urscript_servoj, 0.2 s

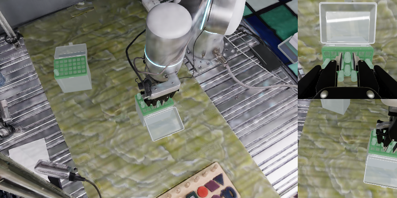R joints 18 -4 24 131 -2 44 -40, 379 210 159, 0 0 -100, 100 -10 0, 22. Camera 615 528 1008, -23 -37 -90, -88 48 2
servoj([0.3220, -0.0627, 0.4246, 2.2797, -0.0385, 0.7605, -0.6931])
rq_move(197)

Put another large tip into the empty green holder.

servoj([0.3235, -0.0821, 0.4213, 2.2838, -0.0479, 0.7785, -0.6877])
rq_move(198)
